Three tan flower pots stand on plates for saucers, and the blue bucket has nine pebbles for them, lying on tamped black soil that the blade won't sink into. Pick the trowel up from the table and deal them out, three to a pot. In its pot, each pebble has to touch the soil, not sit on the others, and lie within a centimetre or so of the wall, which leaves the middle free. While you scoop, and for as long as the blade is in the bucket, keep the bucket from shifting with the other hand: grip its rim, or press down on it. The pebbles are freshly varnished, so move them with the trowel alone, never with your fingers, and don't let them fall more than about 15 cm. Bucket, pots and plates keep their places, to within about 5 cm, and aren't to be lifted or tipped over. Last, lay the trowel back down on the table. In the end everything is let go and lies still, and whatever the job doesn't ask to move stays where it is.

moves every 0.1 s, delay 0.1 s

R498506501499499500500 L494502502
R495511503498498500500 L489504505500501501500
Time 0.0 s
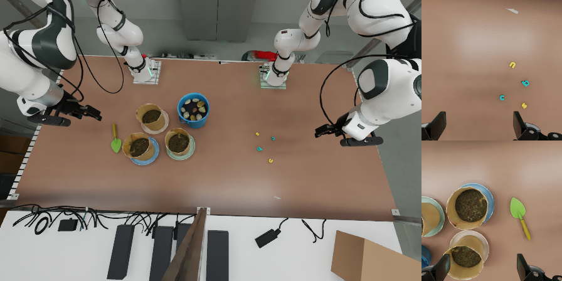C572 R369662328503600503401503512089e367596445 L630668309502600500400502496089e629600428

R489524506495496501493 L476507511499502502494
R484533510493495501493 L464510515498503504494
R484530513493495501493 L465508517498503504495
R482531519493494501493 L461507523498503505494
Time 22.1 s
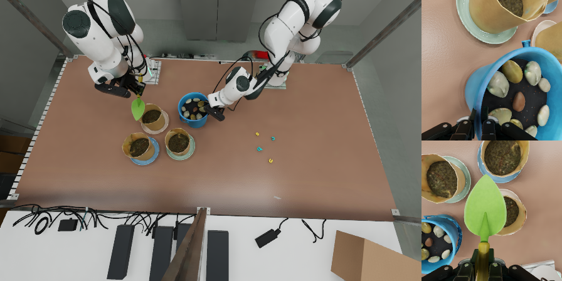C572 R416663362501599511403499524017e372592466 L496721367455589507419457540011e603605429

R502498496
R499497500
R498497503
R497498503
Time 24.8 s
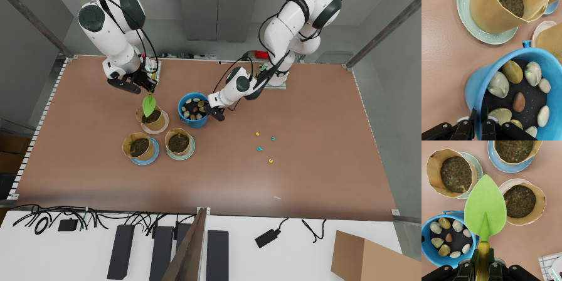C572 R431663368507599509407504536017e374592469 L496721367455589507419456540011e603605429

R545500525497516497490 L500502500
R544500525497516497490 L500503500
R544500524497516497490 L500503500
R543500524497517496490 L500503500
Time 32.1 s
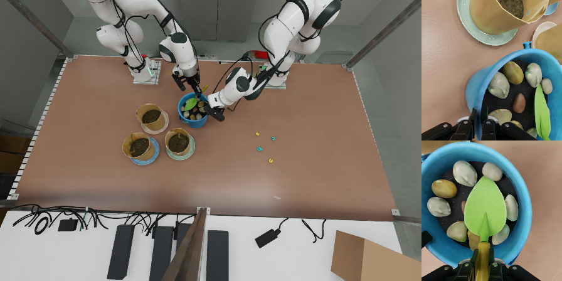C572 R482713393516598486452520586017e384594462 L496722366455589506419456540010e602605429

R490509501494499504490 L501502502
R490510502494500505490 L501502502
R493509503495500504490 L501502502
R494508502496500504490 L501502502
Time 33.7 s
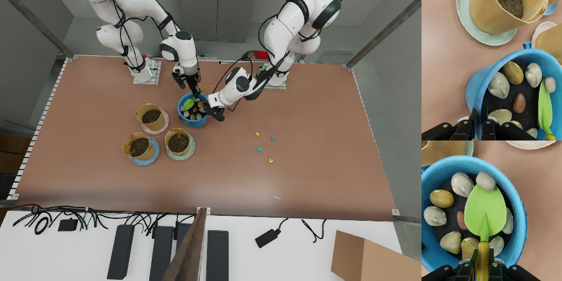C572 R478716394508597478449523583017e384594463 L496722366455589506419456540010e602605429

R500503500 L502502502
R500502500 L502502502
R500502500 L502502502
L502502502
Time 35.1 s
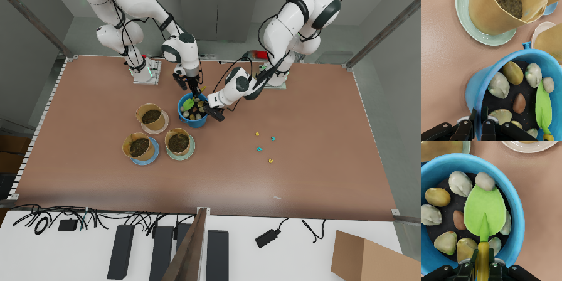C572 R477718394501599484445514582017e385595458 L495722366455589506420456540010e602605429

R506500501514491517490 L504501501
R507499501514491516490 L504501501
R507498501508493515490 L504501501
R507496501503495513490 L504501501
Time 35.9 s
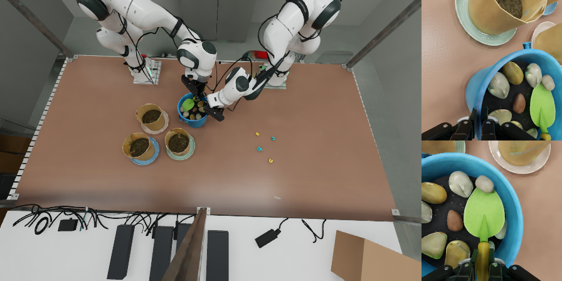C572 R477719395474596493437488577017e392603440 L495722367455589506420456540010e602605429

R512486505490501509490 L504501501
R516480506492501507490 L504501501
R519476505495500504490 L504501501
R521472504496500502490 L504501501
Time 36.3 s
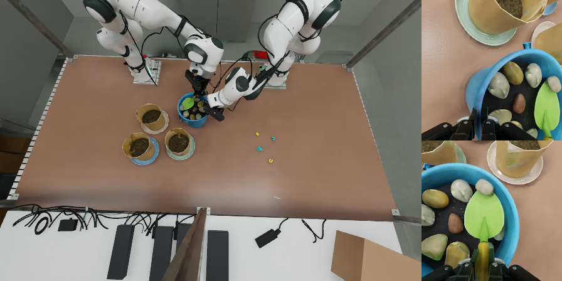C572 R478717396464592484439490578017e396604440 L495722367455589506420456540010e602605429

R518477502 L504501501
R515483502 L504501501
R512489502 L504501501
R511492503 L504501501
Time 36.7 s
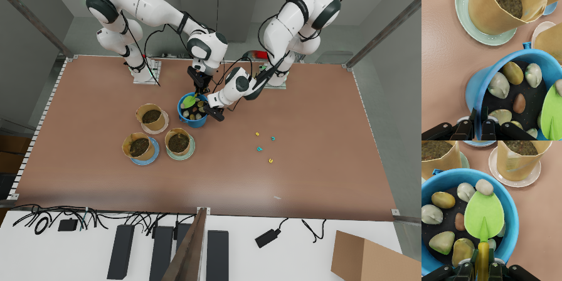C572 R480712395463591482439491579017e398605440 L495722367455589506420456540010e602605429

R510493504 L504501501
R510492504 L504501501
R509492504 L504501501
R507494502 L504501501
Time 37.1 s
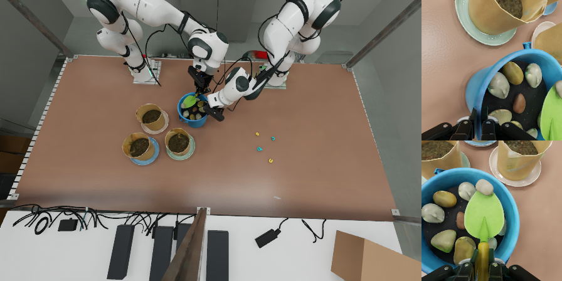C572 R481712396463591481439491579017e398605440 L495722367455589506420456540010e602605429

R503497501 L504501501
L504501501
R499501499 L504501501
R499502499 L504501501
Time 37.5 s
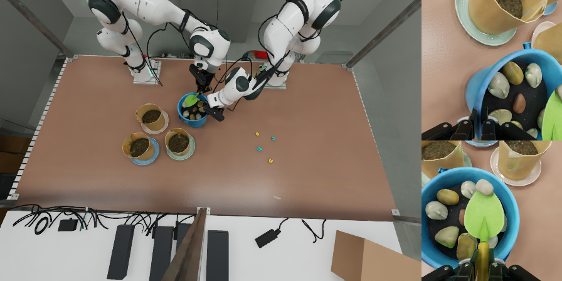C572 R483710396463591481439492579017e399605440 L495722367455589506420456540010e602605429

L504501501
L504501501
L504501501
L504501501
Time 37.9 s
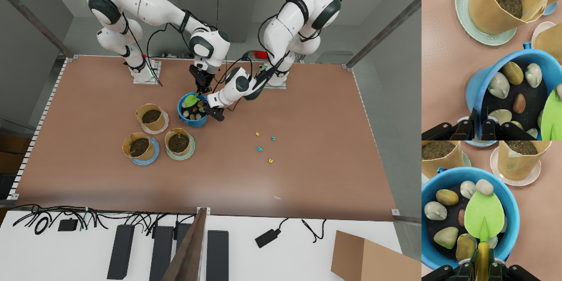C572 R483711396463591481439492579017e399606440 L495722367455589506420456540010e602605429

L504501501
R497495496500501500490 L504501501
R495491492500502500490 L504501501
R486482481499506500490 L504501501
R478475471499509501490 L504501501
R471474465499512501490 L504501501
R468474463499513501490 L504501501
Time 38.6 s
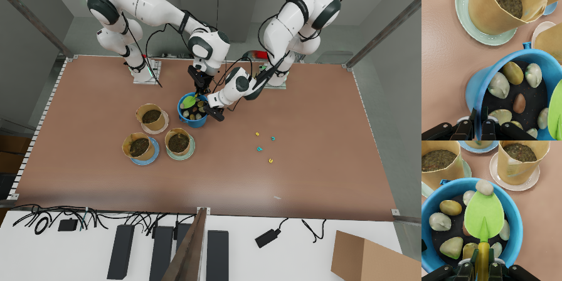C572 R480707390461590482443492582017e399606439 L495722367455589506420456540010e602605429

R467476466499513500490 L504501501
R476482480500509500490 L504501501
R476486482500509500490 L504501501
R474489481501510500490 L504501501
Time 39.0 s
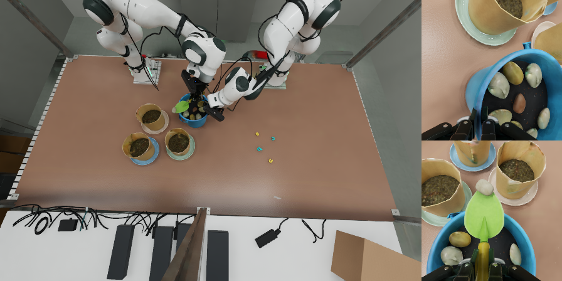C572 R472702377458590484453494588017e396606437 L495722367455589506420456540010e602605429

R470490476501512500490 L504501501
R474491480501511500490 L504501501
R474492479501511500490 L503501501
R475494478501512499490 L503501501
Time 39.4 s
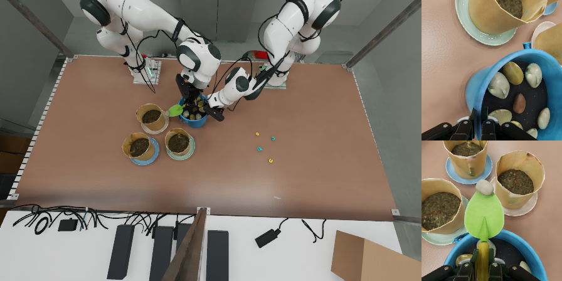C572 R464701368456589487462495592017e395606436 L495722367455589506420456540010e602605429

R473495475501513499490 L503501501
R479497480502511499490 L503501501
R479499478502511499490 L504501501
R479501477502512499490 L504501501
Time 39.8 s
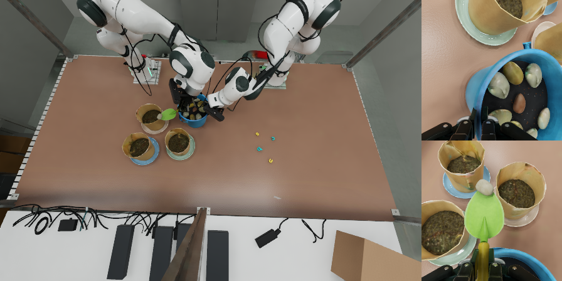C572 R456699359454588489471496596017e393606434 L495722367455589506420456540010e602605429

R477502473502513499490 L504501501
R482502478503511499490 L504501501
R481503476503511499490 L503501501
R480504474502511499490 L503501501
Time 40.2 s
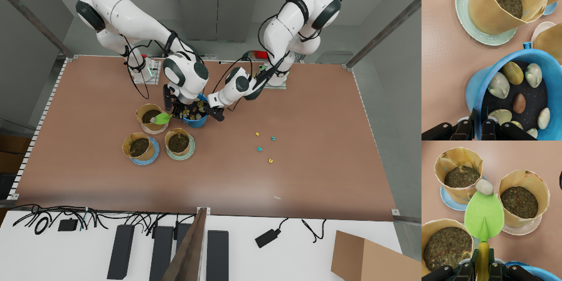C572 R448699351452587494482497598017e393608430 L495722367455589506420456540010e602605429

R477505471502512499490 L503501501
R482504476501510499490 L503501501
R481504475501510499490 L503501501
R480504473501511500490 L503501501
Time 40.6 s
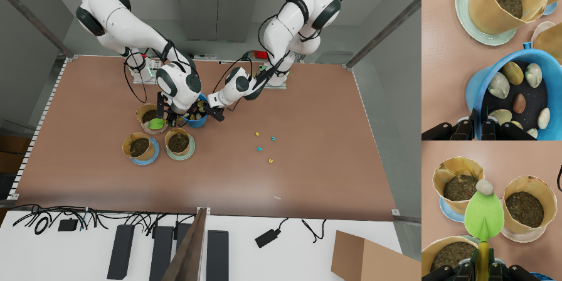C572 R440701342451587499492497600017e392611425 L495722367455589506420456540010e602605429

R476504469501512500490 L503501501
R481504474501509500490 L503501501
R480505472501509500490 L503501501
R479506470501510500490 L503501501
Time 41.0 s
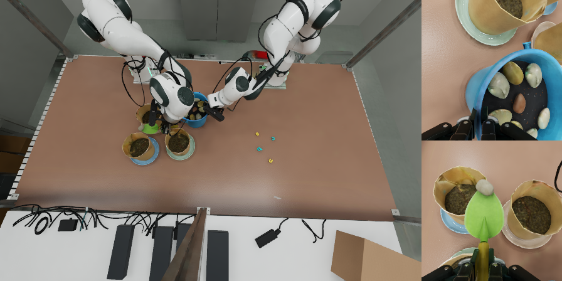C572 R433702334450587504502497600017e392615420 L495722367455589506420456540010e602605429

R475506467500511500490 L503501501
R481505473500508500490 L503501501
R481509472500508500490 L503501501
R480512472500509500490 L503501501
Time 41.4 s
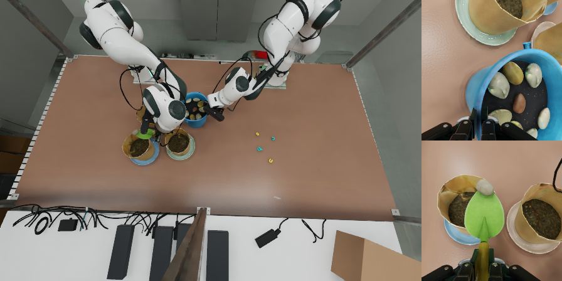C572 R425704325450586508512497599017e392621415 L495722367455589506420456540010e602605429

R479513471500509500490 L503501501
R477519470500509499490 L503501501
R476524470500509499490 L503501501
R481522476500507498490 L503501501
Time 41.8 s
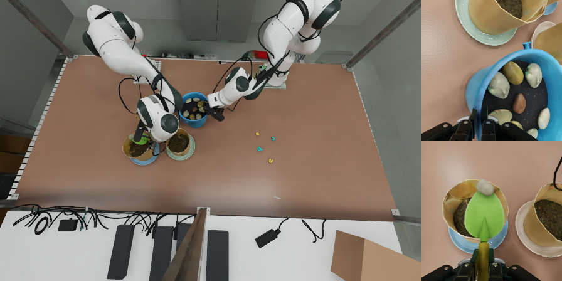C572 R418709318450586512520498598017e392627410 L495722367455589506420456540010e602605429

R481521481499506494490 L503501501
R481520485497505489490 L503501501
R479516491496504482490 L503501501
R477513502496503476490 L503501501
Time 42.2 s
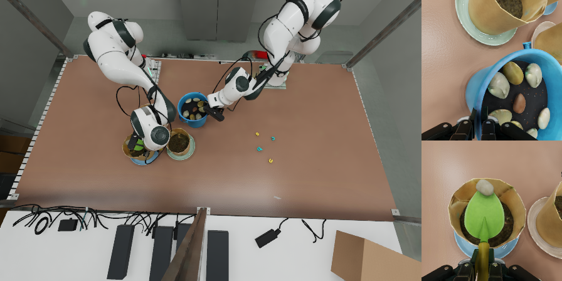C572 R410717310454588513526499597017e388631406 L495722367455589506420456540010e602605429

R476507513499500473490 L503501501
R475500522501497472490 L503501501
R478495526502495473490 L503501501
R482495526503494475490 L503501501
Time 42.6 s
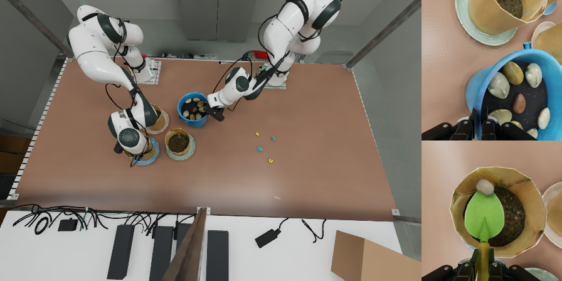C572 R403722307478597512527494596017e376625407 L495722367455589506420456540010e602605429

R486497525504492477490 L503501501
R490498522505492479490 L503501501
R493499520508490483490 L503501501
R494499518510488486490 L503501501
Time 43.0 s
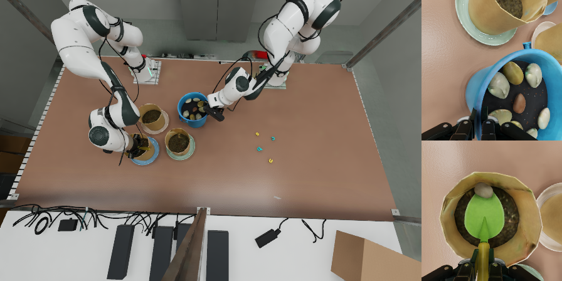C572 R399722311499599516518485597017e367619411 L495722367455589506420456540010e602605429

R496498517514485488490 L503501501
R498498515518483489490 L503501501
R500499510519483489490 L503501501
R502500505519484489490 L503501501
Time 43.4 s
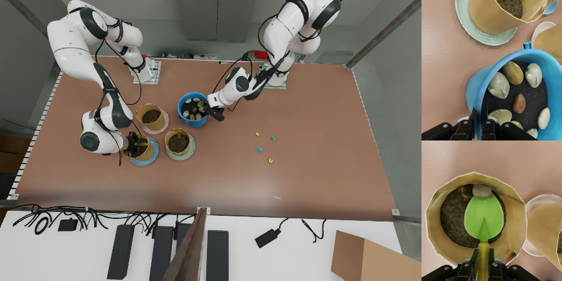C572 R397721316504596528501472596017e365622409 L495722367455589506420456540010e602605429

R506500504516487490490 L503501501
R509498505513489490490 L503501501
R513494507507494492490 L503501501
R515489507502498494490 L503501501
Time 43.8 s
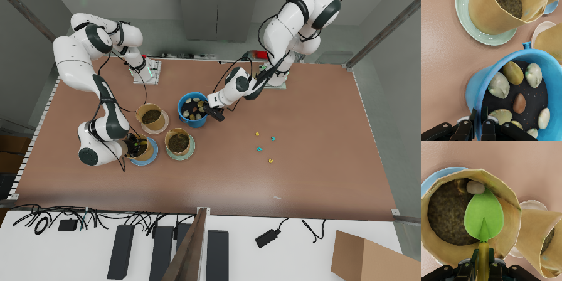C572 R397722318506590543487458590017e365632402 L495722367455589506420456540010e602605429

R520480505496503497490 L503501501
R525472504492507499490 L503501501
R530463504488511503490 L503501501
R532458507486513507490 L503501501
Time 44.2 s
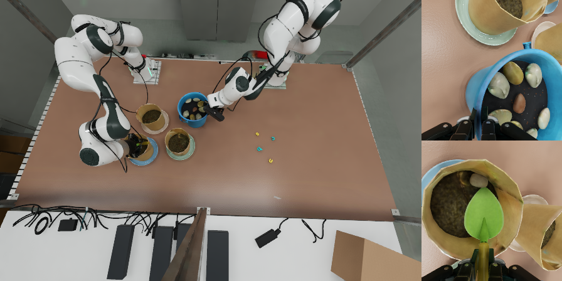C572 R401719317508591540489461591017e366632402 L495722367455589506420456540010e602605429

R534453518484510509490 L503501501
R534451527484507510490 L503501501
R529453537485502510490 L503501501
R523456543486498511490 L503501501
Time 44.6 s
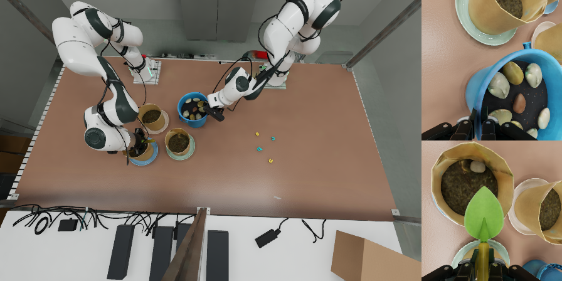C572 R413707317503596526500474596017e370620411 L495722367455589506420456540010e602605429

R512467539488496509490 L503501501
R505476533490496507490 L503501501
R497488523494498505490 L503501501
R493496514496499503490 L503501501
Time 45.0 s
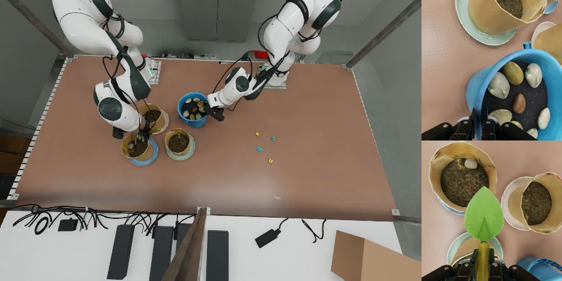C572 R420696326495598516498483599017e374609422 L495722367455589506420456540010e602605429

R492500508497500501490 L503501501
R494502505 L503501501
R494500505 L503501501
R494499505 L503501501
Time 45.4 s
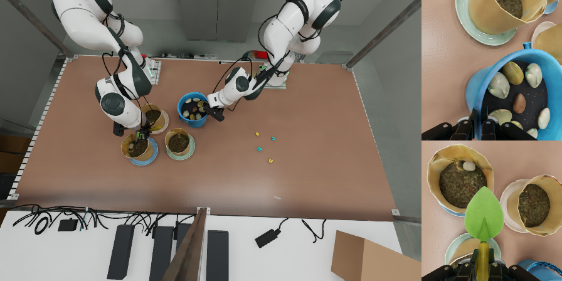C572 R420696328493599515498485599017e374607425 L495722367455589506420456540010e602605429

R494497506 L503501501
R496497506 L503501501
R498498505 L503501501
R501499503 L503501501
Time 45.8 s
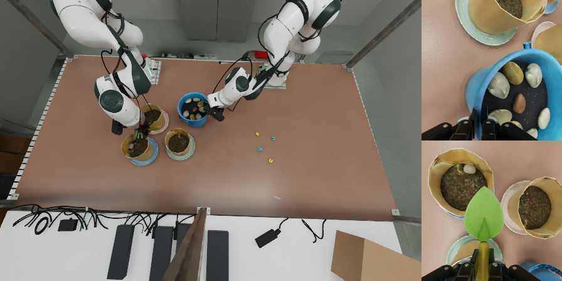C572 R418696328492599513498487599017e374606427 L495722367455589506420456540010e602605429

R502501501 L503501501
R503502499 L503501501
R503502499 L503501501
R503501498 L503501501
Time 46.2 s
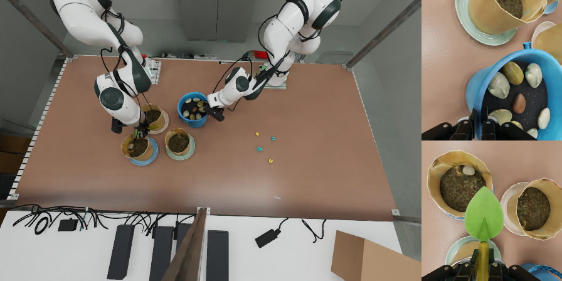C572 R418695329492599513498487599017e374605428 L495722367455589506420456540010e602605429

R503501498 L503501501
R503501498 L503501501
R503501498 L503501501
R502501498 L503501501
R502501498 L503501501
R501501498 L503501501
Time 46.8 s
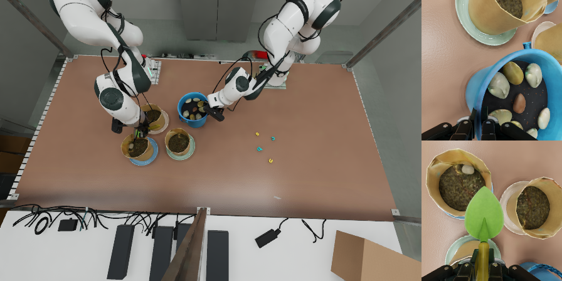C572 R418695329493599513498487599017e374605428 L495722367455589506420456540010e602605429

R501501498 L503501501
R501501498 L503501501
R501500498 L503501501
R501499498 L503501501
R501499498 L503501501
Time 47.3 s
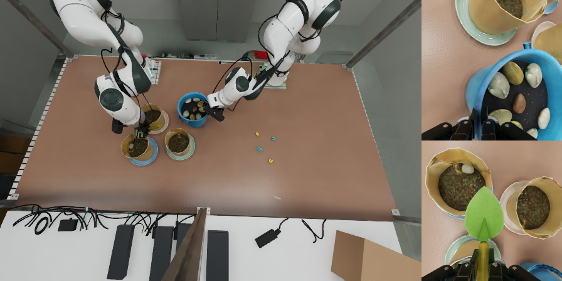C572 R418696329493599513498487599017e374605428 L495722367455589506420456540010e602605429

R501499499 L503501501
L503501501
L503501501
L503501501
